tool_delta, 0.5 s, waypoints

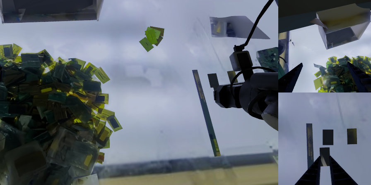R 427 811 273, -8 92 38, 98 -1 21, 20. L -169 620 264, 9 55 83, 99 3 -12, 103. Camera 847, 23 93 30, 97 -24 0

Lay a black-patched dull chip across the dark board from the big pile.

R479511514502499500513
